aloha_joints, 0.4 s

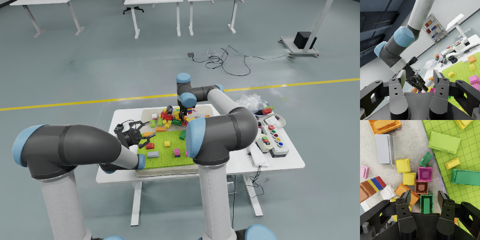R joints -174 -52 72 -110 -90 117, 711 -43 129, 0 0 -100, -93 36 0, 50. L joints -184 -59 126 -246 -150 42, 492 138 278, 44 -90 0, -67 -33 -67, 50. Camera -100 12 946, 69 -2 -72, -6 -100 -3
[-3.207, -1.028, 2.192, -4.301, -2.617, 0.738, 0.59, -3.041, -0.913, 1.260, -1.919, -1.568, 2.041, 0.59]

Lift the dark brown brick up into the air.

[-3.207, -1.028, 2.192, -4.301, -2.617, 0.738, 0.59, -3.044, -0.889, 1.245, -1.923, -1.570, 2.042, 0.50]
